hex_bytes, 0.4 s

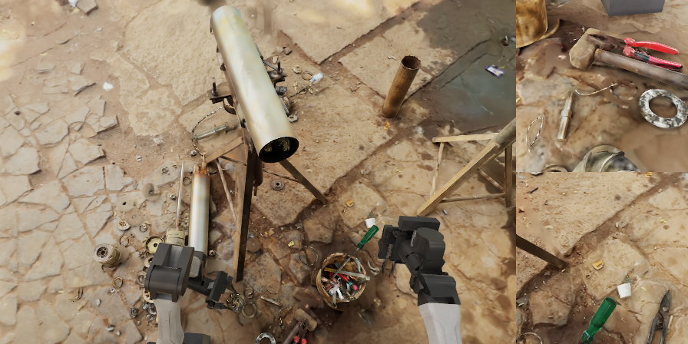R 399 972 267, 3 67 74, 100 2 -6, 73. L -87 1294 156, 83 48 -29, -30 -6 -95, 56. Camera 1387, 1 89 46, 100 -1 0

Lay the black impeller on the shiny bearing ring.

80080080080080080002A8BDA4AAEC59780196263E
